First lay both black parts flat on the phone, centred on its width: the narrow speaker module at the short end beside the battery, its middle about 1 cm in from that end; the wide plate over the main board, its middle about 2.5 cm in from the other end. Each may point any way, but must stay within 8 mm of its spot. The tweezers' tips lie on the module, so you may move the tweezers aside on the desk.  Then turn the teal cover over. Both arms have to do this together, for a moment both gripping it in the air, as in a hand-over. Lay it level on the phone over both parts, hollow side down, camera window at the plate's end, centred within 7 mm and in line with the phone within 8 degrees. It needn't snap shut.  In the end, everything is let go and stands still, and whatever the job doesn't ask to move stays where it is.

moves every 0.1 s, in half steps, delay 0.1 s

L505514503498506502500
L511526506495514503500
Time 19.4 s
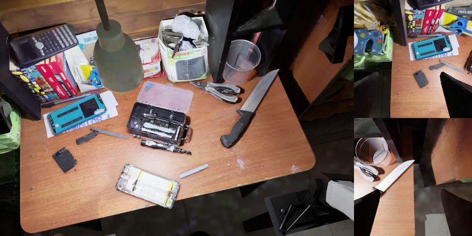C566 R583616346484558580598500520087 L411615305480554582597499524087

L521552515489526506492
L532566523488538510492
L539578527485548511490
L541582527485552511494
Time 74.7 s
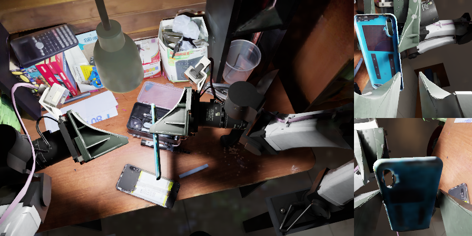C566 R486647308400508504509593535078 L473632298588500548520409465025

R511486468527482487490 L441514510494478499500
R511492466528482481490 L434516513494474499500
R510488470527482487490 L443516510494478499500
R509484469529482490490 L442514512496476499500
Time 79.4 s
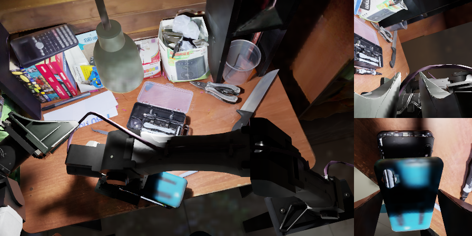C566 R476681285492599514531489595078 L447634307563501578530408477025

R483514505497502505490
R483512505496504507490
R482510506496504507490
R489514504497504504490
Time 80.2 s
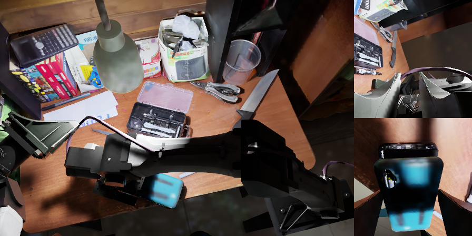C566 R474685285491599514531489595078 L447634307563501578530408477025

R499508504
R499508504
R500508502
R502508500
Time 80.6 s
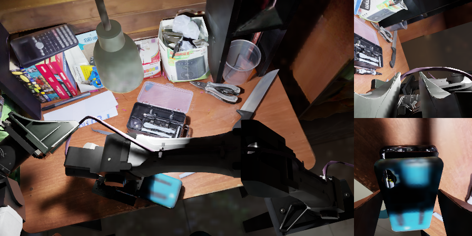C566 R473685285489598514531490594078 L447634307563501578530408477025

R504508499
R506508499
R504506501
hold
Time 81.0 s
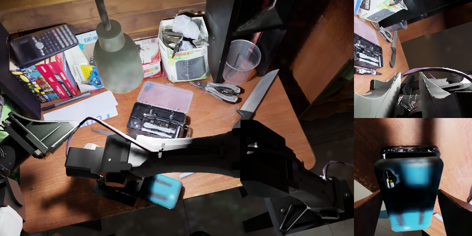C566 R473685284490599513532491594078 L447634307563501578530408477025

hold
hold
hold
hold
hold
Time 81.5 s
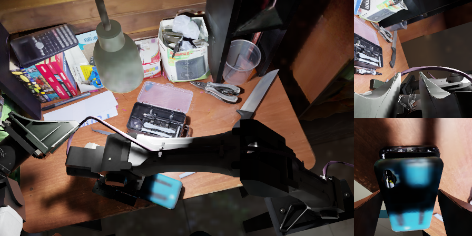C566 R473686285490599513532491594078 L447634307563501578530408477025

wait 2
R499502504
R496506507500500498490
R496508509
R494508507501500496490
R493502505
R493504505
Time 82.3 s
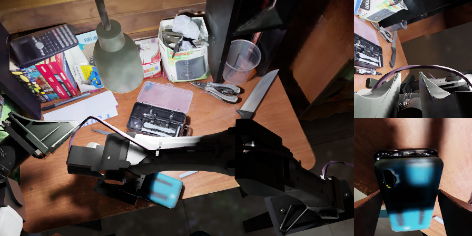C566 R474688286492599512533491594078 L447634307563501578530408477025

R493504505
R493504503
R493504503
R493504503
R493504503
R493504505
R493504505
R495502503
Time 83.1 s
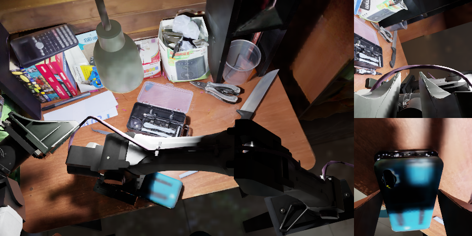C566 R473688286492599512533491594078 L447634307563501578530408477025

R497502504
R497502504
R497500504
R497496504
R497496504
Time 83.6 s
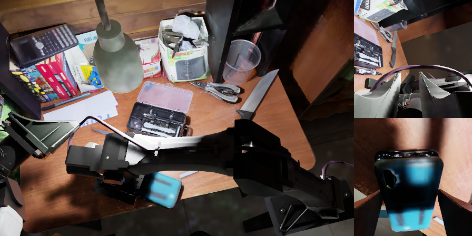C566 R473688286492599512533491594078 L447634307563501578530408477025

R497496504
R499496504
R499496504
R500496502
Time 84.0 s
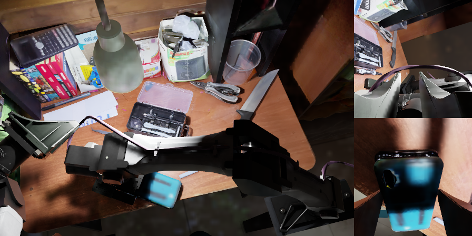C566 R473688286492599512533491594078 L447634307563501578530408477025

R499496504
R499496504
R500496502
R500496502
R500496502
R500496502
R500496502
R502498502
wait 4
R500496502
R500492502
R500492502
R498492502
R496494499
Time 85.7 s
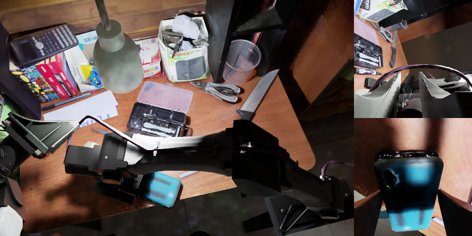C566 R473688286492599514533489594078 L447634307563501578530408477025

R496494497
R497496495
R497496493
R497496493
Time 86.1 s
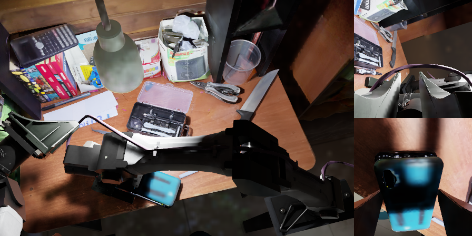C566 R472687287492599515533488594078 L447634307563501578530408477025

R497496493
R497496493
R500498492
R499500494
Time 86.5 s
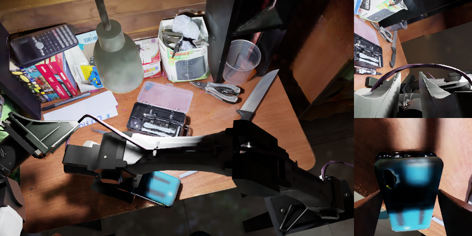C566 R472687287492599515533489594078 L447634307563501578530408477025

R499500494
hold
hold
hold
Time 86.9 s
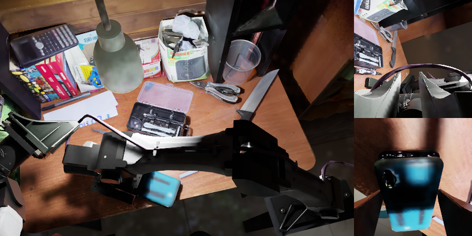C566 R472687286492599513533490594078 L447634307563501578530408477025

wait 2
R501500504
R502500509500502500490
R503500507
R503500507
R503500505
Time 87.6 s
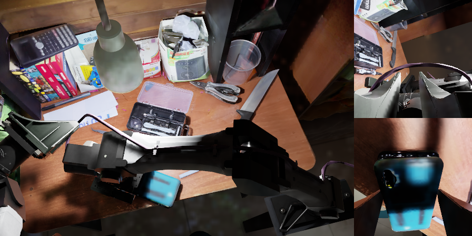C566 R472687286492599513533490594078 L447634307563501578530408477025

R503500505
R503500505
R504500503
hold
hold
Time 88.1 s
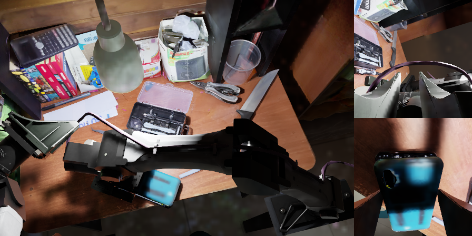C566 R472687287492599513533490594078 L447634307563501578530408477025

hold
R502500500500500500514
R502500500500500500510
R502498500500500500508
hold
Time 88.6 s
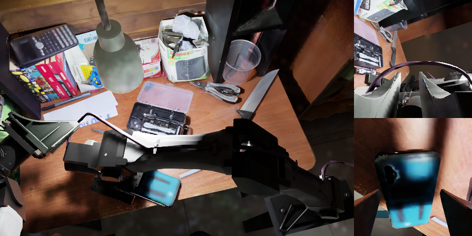C566 R472687287492599513533490594086 L447634307563501578530408477025

hold
hold
R498478500501500506500
R496460501502500511500
R494442501501500513500
